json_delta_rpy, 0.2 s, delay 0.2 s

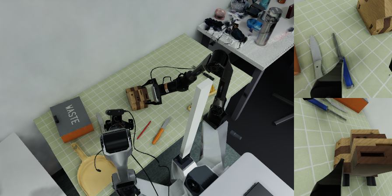R 322 -82 94, 62 57 -54, 77 -31 56, 89. L 279 122 70, 54 -46 -70, -62 -79 4, 87. Camera -321 443 1147, 47 -39 -79, -64 -77 0

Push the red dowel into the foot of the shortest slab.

{"right": {"position": {"x": 0.9, "y": 0.6, "z": -0.5}}, "left": {"position": {"x": -22.2, "y": -7.6, "z": -8.1}, "rotation": {"roll": 0.6, "pitch": 0.1, "yaw": -7.5}}}
